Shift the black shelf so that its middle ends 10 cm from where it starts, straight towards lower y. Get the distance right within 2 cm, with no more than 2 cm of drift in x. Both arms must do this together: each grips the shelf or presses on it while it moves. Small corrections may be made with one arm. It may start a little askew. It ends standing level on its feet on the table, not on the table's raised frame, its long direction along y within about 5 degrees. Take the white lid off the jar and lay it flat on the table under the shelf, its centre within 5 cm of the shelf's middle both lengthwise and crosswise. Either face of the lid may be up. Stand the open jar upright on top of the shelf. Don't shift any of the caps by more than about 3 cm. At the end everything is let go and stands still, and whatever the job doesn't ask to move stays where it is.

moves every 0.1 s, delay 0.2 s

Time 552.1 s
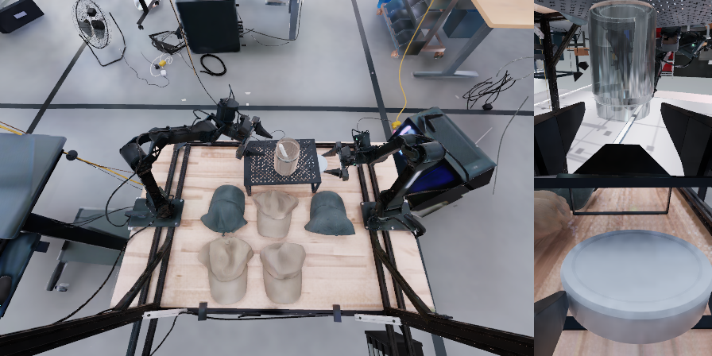C564 R562713374404527499499500600078 L502670367592522466535498594079

R472518498
R476520498
R479522499
R484519499
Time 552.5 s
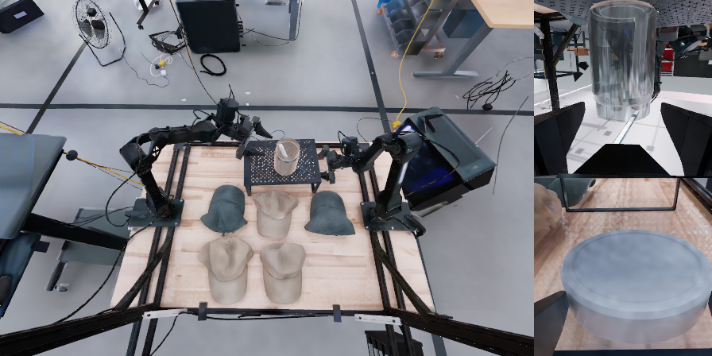C564 R550720373404527499499500600078 L502670367592522466535498594079

R488516500
R494510500
R497505500
R499502500
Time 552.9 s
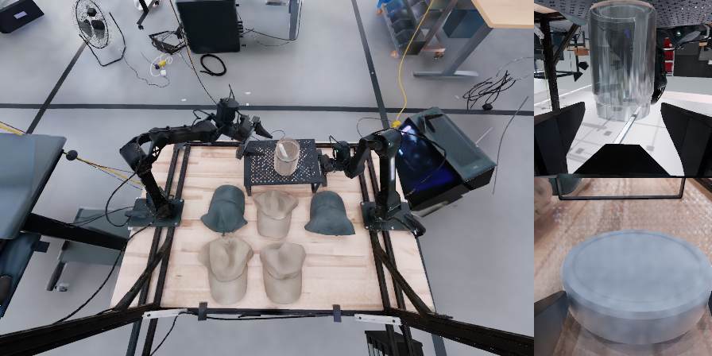C564 R544726373404527499499499600078 L502670367592522466535498594079

hold
R501501500499500500514
hold
hold
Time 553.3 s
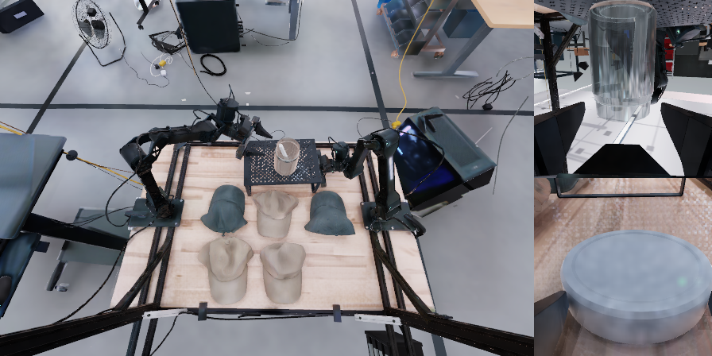C564 R544727373404527499499500600078 L502670367592522466535498594079

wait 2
R504499500
R508498500
R516494501
R522490501500500499500
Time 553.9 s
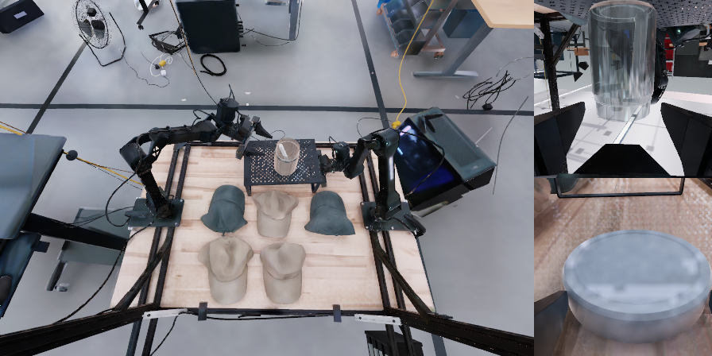C564 R545727373404527499499501600079 L502670367592522466535498594079

R527486501500500498500
R528484501501500497500
R524483509501500495460
R519483517500500494460
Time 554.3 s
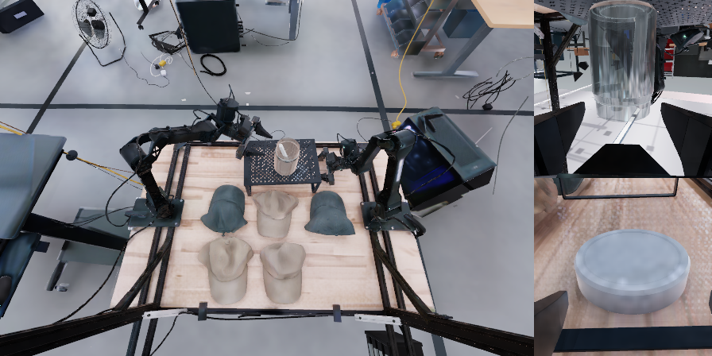C564 R554723373404529499499500600079 L502670367592522466535498594079

R510483526501500493469
R505484530501500493488
R501487527500500493500
R501489524501500494500
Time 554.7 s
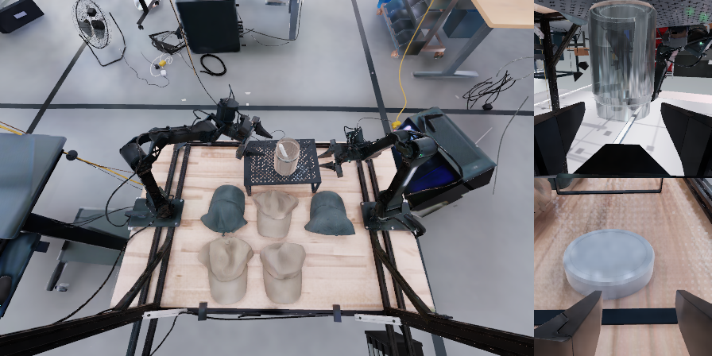C564 R560716381407537499499500600038 L502670367592522466535498594079

R501491520500500495500
R501493518500500496500
R501495514
R501496511501500498500
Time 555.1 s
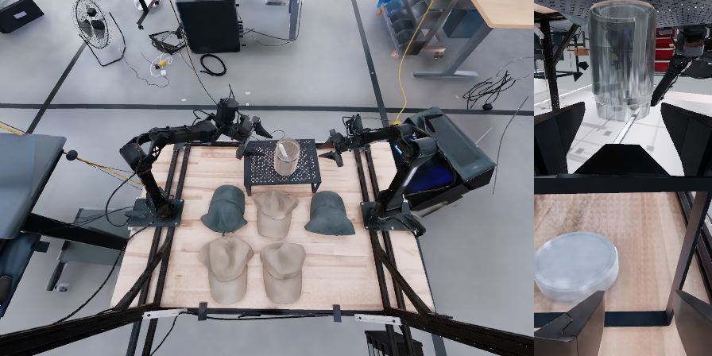C564 R561712390410544499498500600037 L502670367592522466535498594079

R500497509501500498500
R500498507
R500498506500500498500
R500498505
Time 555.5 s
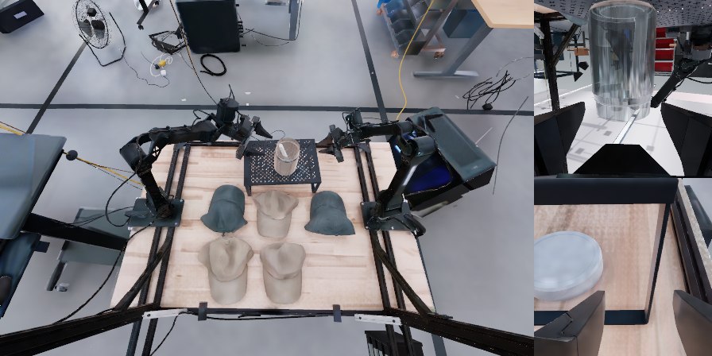C564 R561710394411546499498499600037 L502670367592522466535498594079

R500499505
R500499505500500499500
R501498505
R500498503
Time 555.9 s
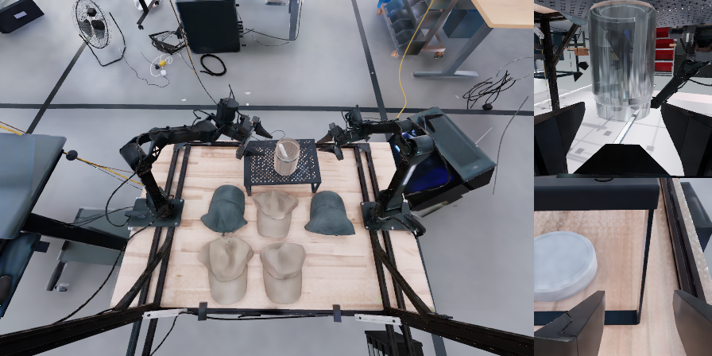C564 R561710396412548499498500600037 L502670367592522466535498594079

hold
hold
hold
hold
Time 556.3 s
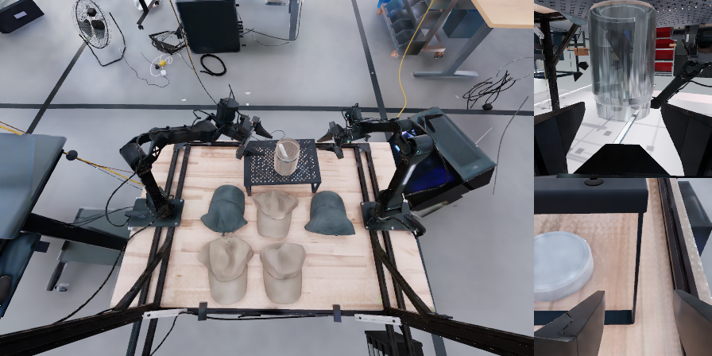C564 R561709397412548499498499600037 L502670367592522466535498594079

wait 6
L499501498500499501500
L496502493500498502500
L491506486500496504500
L485510480499494506500
L479514475500491507500
L474519472500490508500
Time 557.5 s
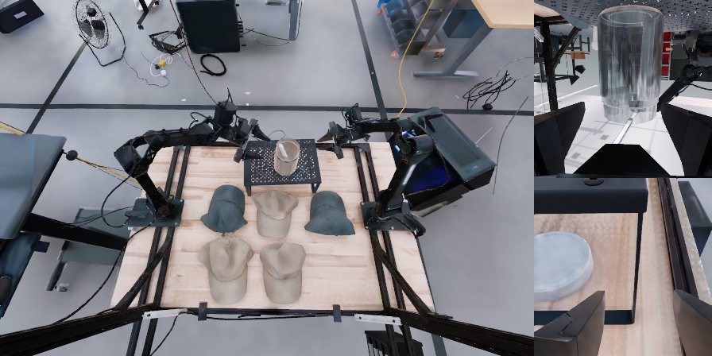C564 R561709397412548499498499600037 L499671364592525470532499595079

L469524471500489508500
L465529472500489508500
L463533474500488509500
L462535476501489509500
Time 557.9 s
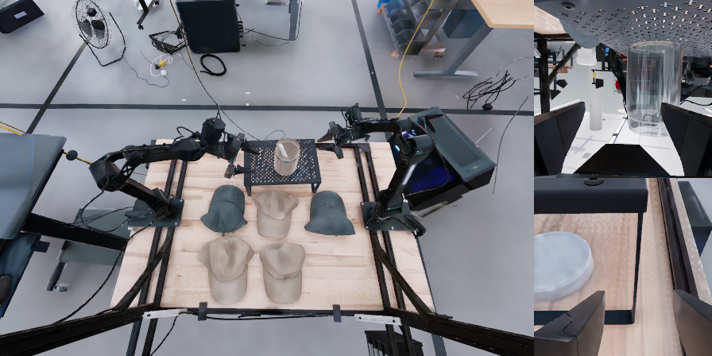C564 R561709397412548499498499600037 L488679352592535482519501598079

L463536481502490508500
L466534484502491506500
L471530488501492505500
L477524492501494504500
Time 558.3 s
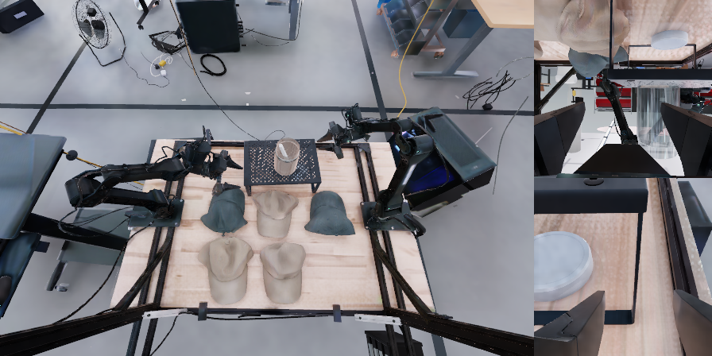C564 R561709397412548499498499600037 L473692343589546496504499600079

L486514496501496502500
L495506498
hold
hold
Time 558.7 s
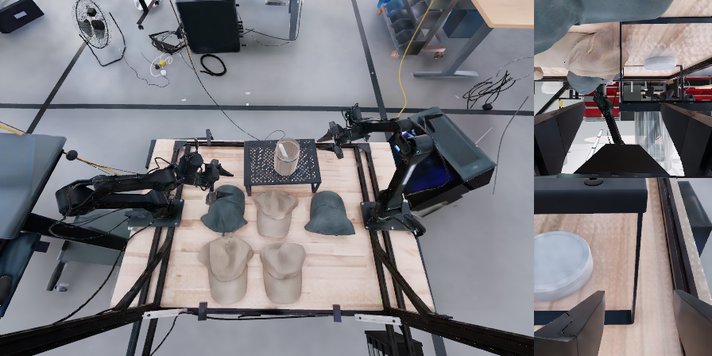C564 R561709397412548499498499600037 L465700340587550504497498600079

hold
hold
R498501500 L502502500500500500460
R494501500 L504504501500500500460
R488500499 L509510500500500500469
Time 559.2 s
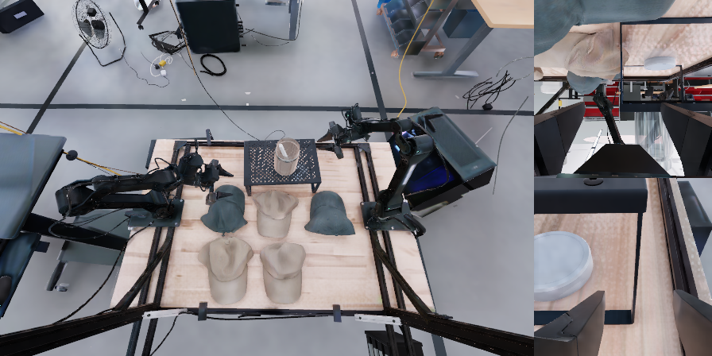C564 R561709397412548499498499600037 L465700340587550504497498600073

R484500499 L512514500500500501488
R483500499 L513515501
R483500499 L513516501
R487500498 L515513501
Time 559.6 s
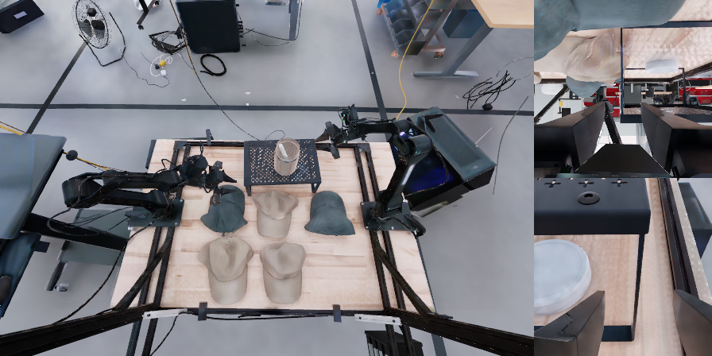C564 R556709397412548499498499600037 L469704340586550504497498600037

R491500499 L515512500
R496501499 L517507501
L518505501
L515503500
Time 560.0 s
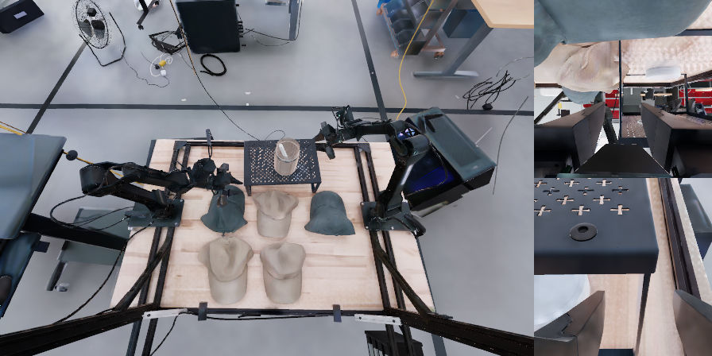C564 R551709397412548499498499600037 L475709340586551504497498600037

L510502500
R500500500500501500463 L505501500499500499463
R500500500500501499463 L501501500499500500463
R500500500500500499476 L500500500500500500476
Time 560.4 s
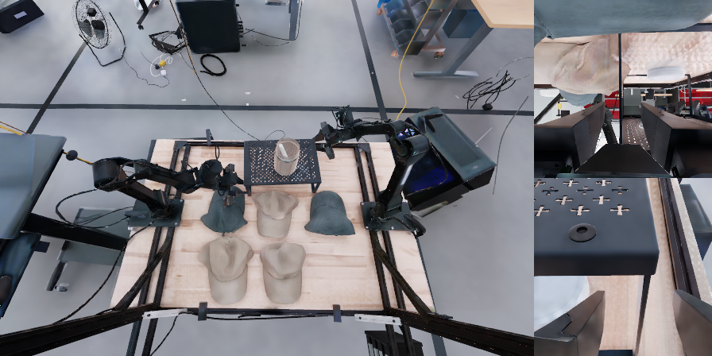C564 R551709397413548499498499600030 L480710340586551504497498600030

hold
hold
hold
hold
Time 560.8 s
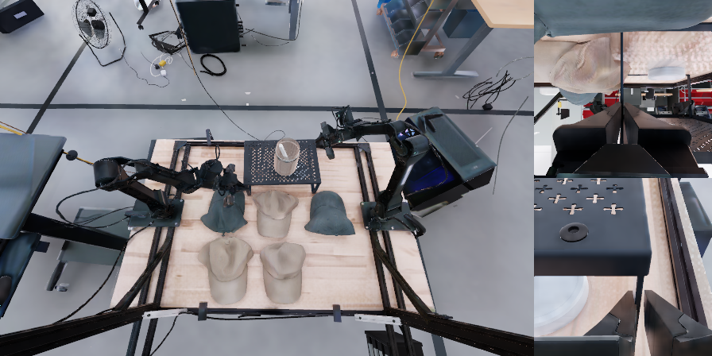C564 R551709397413549499499499600003 L480710340586550503497499600003

R503500500 L502500502
R505500501 L504500504
R512500503500502500498 L509500507500501500498
R517500504 L514500509500502500498
R521500504500503500498 L516499511500503500498
R522499504 L517499511500503500498
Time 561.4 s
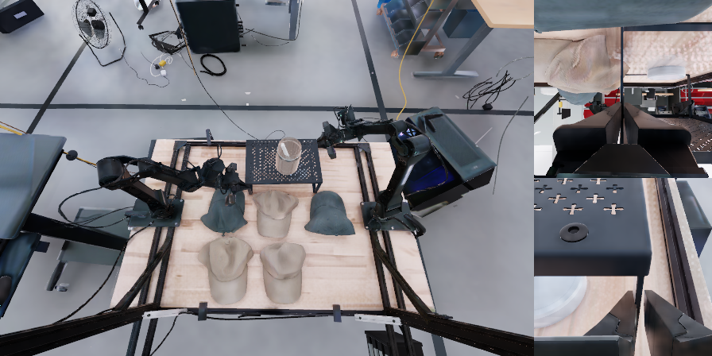C564 R554709398413549501500499600003 L483710342586550502498499600003

R522499503500503500498 L517499510
R522500503 L518499509501502500498
R521499501 L519498505
R521499500500501500498 L519498502
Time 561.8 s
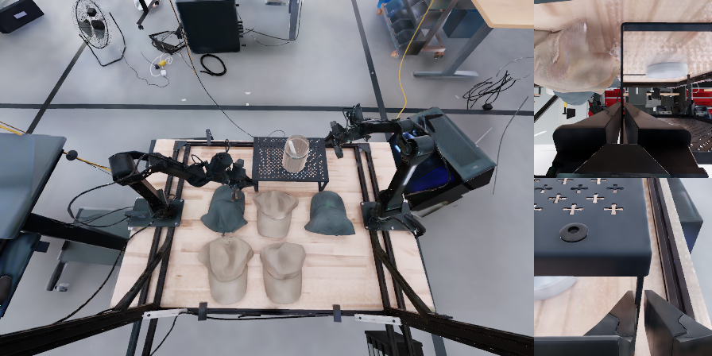C564 R563709399413550503503499600003 L489710346586550499502499600003

R519500498 L518498499
R516500497 L516499499
R513499498 L512500499
R510500498 L511498499
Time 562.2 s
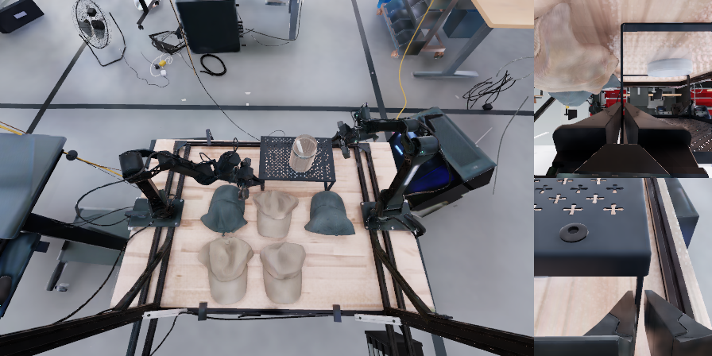C564 R571709398413550504504499600003 L497710347586551498503498600003

R509500499 L509499499
R508500499 L508499499
R506499499 L506500500
R506499500 L505499500499500499498
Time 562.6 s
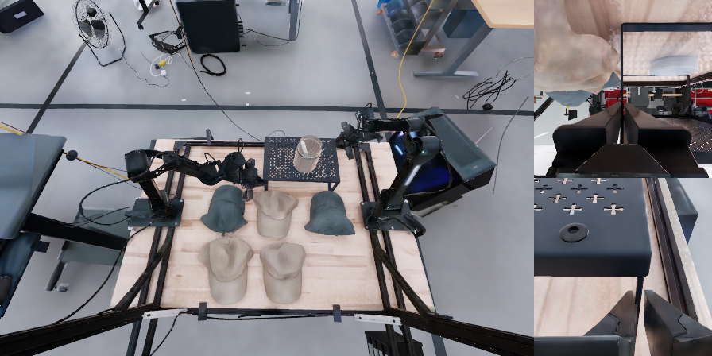C564 R575709398413550504504499600003 L501710346586551498503498600003

R504499500 L504499500
R504500500 L504500500
R505500499 L505500500
R504500500 L505499499
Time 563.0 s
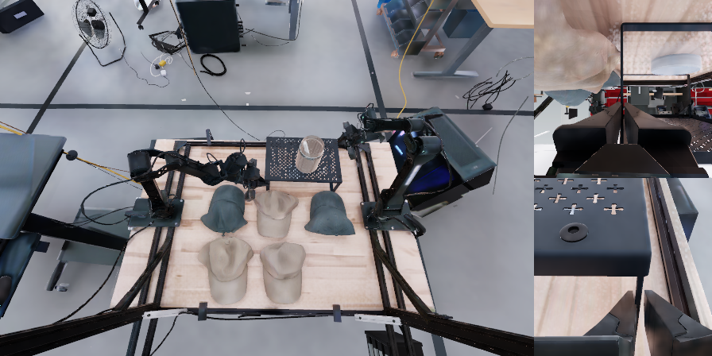C564 R576709397413550504504499600003 L502710346587550498503499600003

R502499500 L502499500
L501500499
L500500500
hold
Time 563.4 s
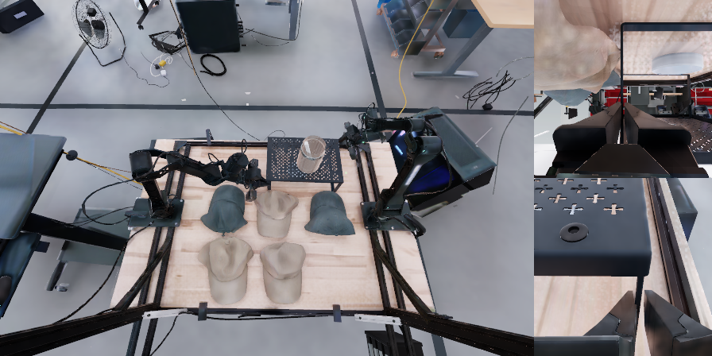C564 R578709397413550504504499600003 L504710345587550498503499600003

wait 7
R500500500500500500524 L500500500500500500524
R500500500500500500524 L500500501500500500524
R500500500500500500518 L501499500501500500518
R501502500
hold
hold
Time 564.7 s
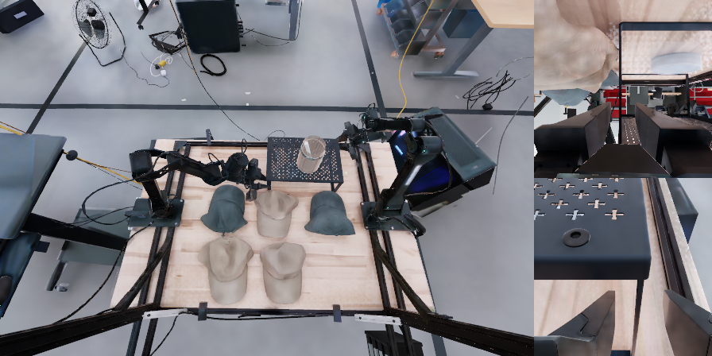C564 R578709397413549504504499600025 L504710346587550499502498600025

hold
R504499500 L496500499
R508499500 L491500500
R517496500 L483497501
R521495499 L479495501
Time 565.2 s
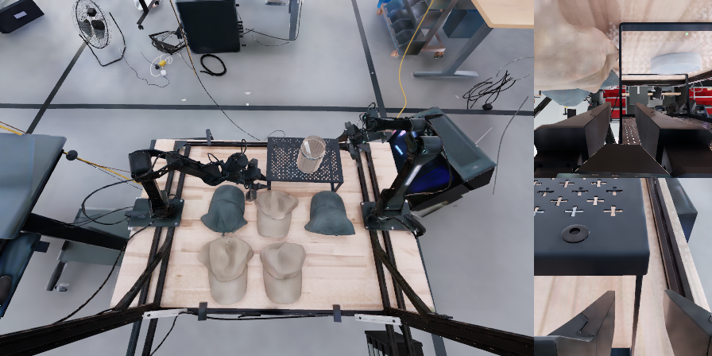C564 R579709397413549504505500600025 L503710346586550499502498600025

R515495501 L485497500
R514491500 L486492500
R517485500 L482485500
R517484500 L483486500
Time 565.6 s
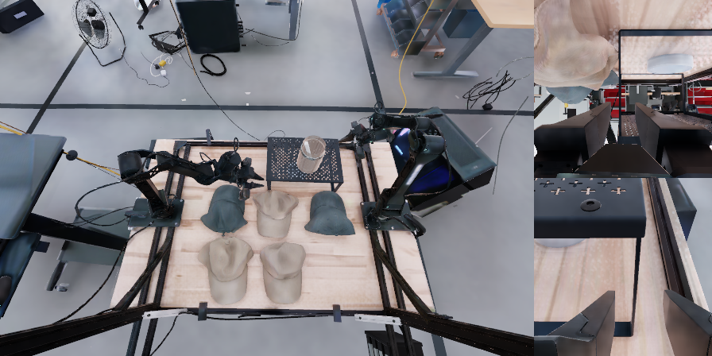C564 R585707397413549504504499600025 L496708346587550499502498600025

R511487500 L488489500
R505494500 L495494500
R502498501 L498498500
hold
